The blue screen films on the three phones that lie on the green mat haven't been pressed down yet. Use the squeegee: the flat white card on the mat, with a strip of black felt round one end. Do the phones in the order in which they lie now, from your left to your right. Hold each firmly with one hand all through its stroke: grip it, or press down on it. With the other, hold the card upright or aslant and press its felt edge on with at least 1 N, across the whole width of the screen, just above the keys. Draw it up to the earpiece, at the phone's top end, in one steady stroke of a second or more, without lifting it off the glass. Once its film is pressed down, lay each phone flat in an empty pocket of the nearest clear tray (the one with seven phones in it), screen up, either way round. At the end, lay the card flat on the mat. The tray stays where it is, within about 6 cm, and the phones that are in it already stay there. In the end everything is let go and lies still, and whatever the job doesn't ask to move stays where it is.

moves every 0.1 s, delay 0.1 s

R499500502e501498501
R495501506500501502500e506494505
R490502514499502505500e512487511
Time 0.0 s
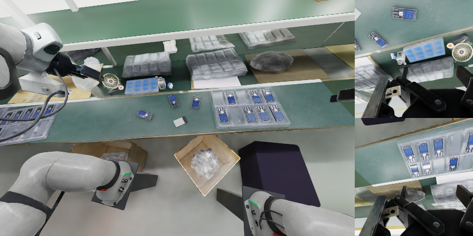C560 R624574302513587548403502523088e578534158 L407574349510587548403497524088e389534199

R482504524498504509500e521478519
R472505535497506513500e530468530
R464506546496508516500e537459543
R456508555494509519500e540453556
R449512562492511520500e539450569
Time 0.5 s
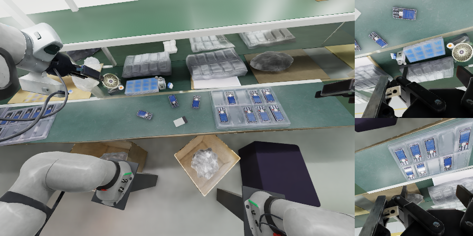C560 R617578309507589546404493528088e584528164 L407574349510587548403497524088e389534199

R441518567489513521500e536450582
R433525569487515520500e529453593
R425532570485516518500e520458603
R417540569484518516500e508466609
R409548565483519514500e495475613
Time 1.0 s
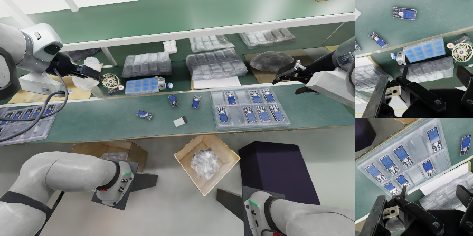C560 R594587330492594534414476545088e596513189 L407574349510587548403497524088e389534199

R403556560483520511500e481484613
R399564552483521508500e468495610
R396570544484522505500e456505605
R395575534485522503500e446514596
R395579524486521500500e438523586
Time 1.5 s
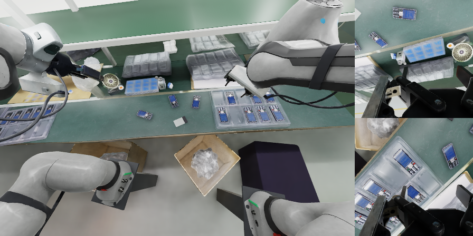C560 R558611347487598516430479569088e590508226 L407574349510587548403497524088e389534199

R397581514487520499500e433531574
R402580506490520497500e428536561
R410579500492519495500e427540548
R421575495494517494500e431542537
R433568493496515494500e438541527
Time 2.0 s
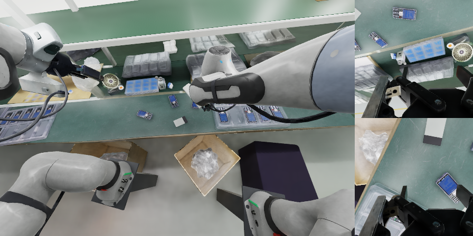C560 R522643347493600503447494585088e568518251 L407574349510587548403497524088e389534199

R445558493498514495500e446538518
R456547494499512496500e456533511
R466534495500510497500e466526506
R477521499500507499500e477518503
R486508503500505500500e487510501
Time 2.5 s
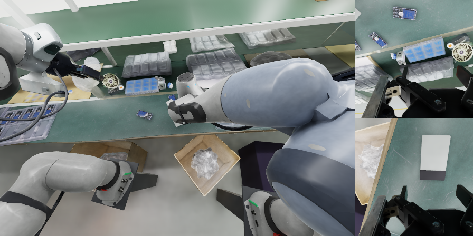C560 R504664342500600499458501591088e551530258 L407574349510587548403497524088e389534199

R493500506501504501500
R496496507501504501500
R496495505500504501500
R495496503500504501500
R494497502500503501500
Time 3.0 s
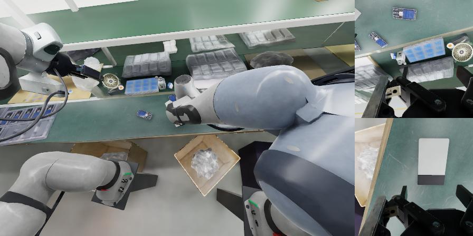C560 R502667343501600500459501591088e548533258 L407574349510587548403497524088e389534199

R495498501
R497499500
hold
hold
hold
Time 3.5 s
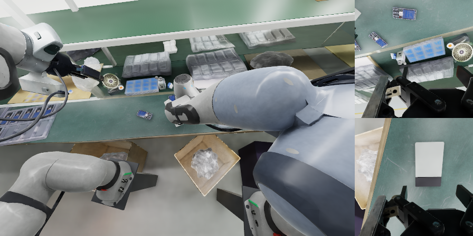C560 R500666343500600500462500592088e548533258 L407574349510587548403497524088e389534199

hold
hold
hold
hold
hold
R499502499500500500484
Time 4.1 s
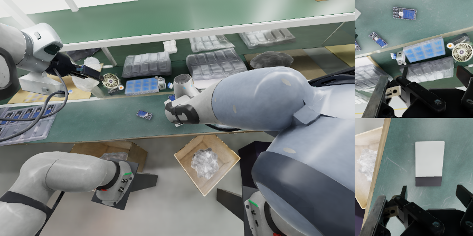C560 R501666343501600500462500592088e547533258 L407574349510587548403497524088e389534199

R497506499500500500484
R496511498500500500485
R494515498
R495516498
R495514500
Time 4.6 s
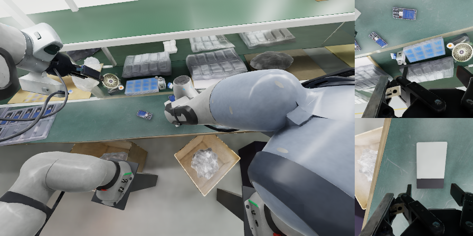C560 R500668342501600499462501592073e547534258 L407574349510587548403497524088e389534199

R495512501
R495509502
R495507502
R495505501
R495504501
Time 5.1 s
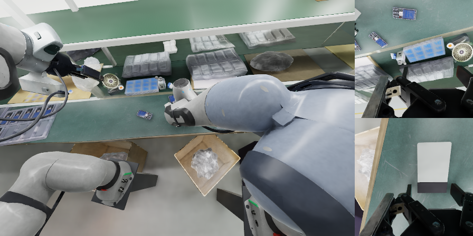C560 R500672342502600499462502592073e545536260 L407574349510587548403497524088e389534199

R495503501
R495502501
R496502501
R496502501
R497502501
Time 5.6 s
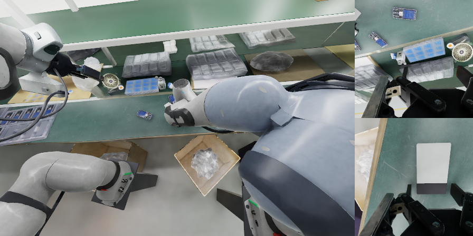C560 R500673342502600499462501592073e545537260 L407574349510587548403497524088e389534199

hold
hold
hold
R502499499
R501499499
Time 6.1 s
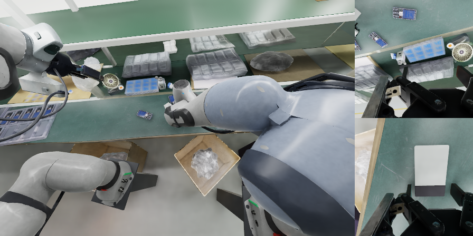C560 R499673343501600500462500592073e545537260 L407574349510587548403497524088e389534199

R501499498
R500499498
R501498498
R501498499
R501498499
R501498499
R501498499
R501498499
R501498499
R501498499
R501498499
R501498499
R501499499
R501499499
R501499499
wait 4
R501501500500499500460 L516506505499508504482
R500500500500499500460 L532512510499516508482
